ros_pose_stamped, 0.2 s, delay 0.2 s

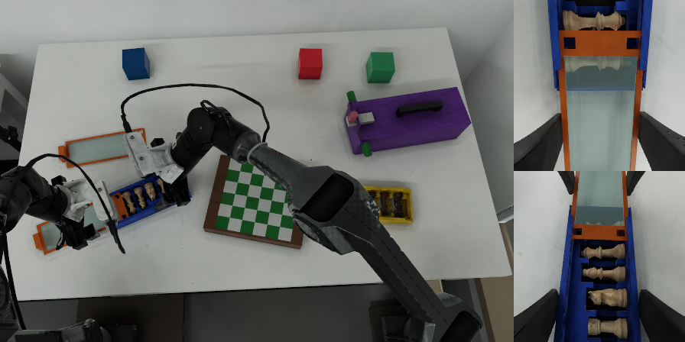R 290 200 32, -24 60 -77, 92 39 1, 69. L 235 329 31, 6 -11 -99, -93 -38 -1, 63. Camera 0 -1 853, 37 -1 -93, -3 -100 0
right_pose: {position: {x: 0.2901, y: 0.1997, z: 0.0322}, orientation: {x: -0.516, y: -0.785, z: -0.194, w: 0.282}}
right_gripper: {position: 0.0688}
left_pose: {position: {x: 0.2346, y: 0.3293, z: 0.0306}, orientation: {x: 0.829, y: -0.556, z: 0.055, w: 0.031}}
left_gripper: {position: 0.0635}

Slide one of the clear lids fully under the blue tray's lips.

right_pose: {position: {x: 0.2901, y: 0.1997, z: 0.0322}, orientation: {x: -0.517, y: -0.785, z: -0.195, w: 0.281}}
right_gripper: {position: 0.0276}
left_pose: {position: {x: 0.2348, y: 0.3296, z: 0.0316}, orientation: {x: 0.827, y: -0.559, z: 0.054, w: 0.032}}
left_gripper: {position: 0.0738}
